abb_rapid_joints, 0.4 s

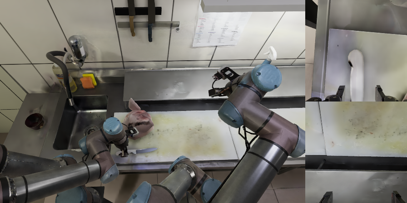R joints 45 -127 111 -94 -71 -41, 372 -362 611, 48 0 -88, 0 100 -1, 88. L joints 30 -105 146 -135 -92 27, 261 102 255, 1 -8 -100, 100 7 0, 48. Camera -94 -32 1242, 57 -2 -82, -3 -100 0
T_ROB_R: MoveAbsJ [44.6,-126.8,110.5,-94.5,-70.7,-41.5], vmax, fine, tool0;
T_ROB_R: g_MoveTo 87.6;
T_ROB_L: MoveAbsJ [30.5,-105.2,146.3,-135.1,-91.7,27.0], vmax, fine, tool0;
T_ROB_L: g_MoveTo 48.0;

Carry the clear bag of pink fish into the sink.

T_ROB_L: MoveAbsJ [45.2,-105.2,133.9,-121.0,-90.4,37.0], vmax, fine, tool0;
T_ROB_L: g_MoveTo 87.2;
